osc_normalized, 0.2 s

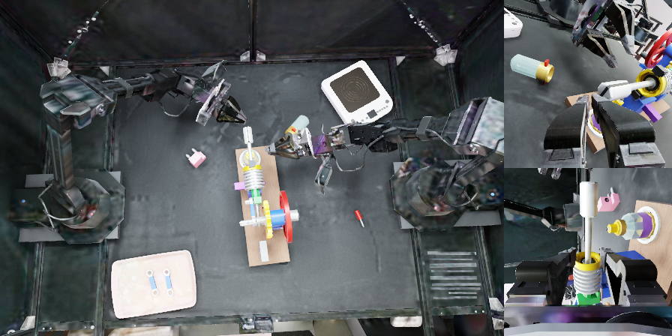R 108 -34 130, -11 96 -26, 2 -26 -96, 27. L 204 39 115, -50 -85 -16, -81 39 44, 0. Camera -158 24 1053, 23 -1 -97, -4 -100 0

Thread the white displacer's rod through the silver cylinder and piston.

[0.000, 0.000, 0.000, 0.000, 0.000, 0.000, 0.02, -0.016, -0.020, -0.001, 0.000, 0.000, 0.000, 1.00]
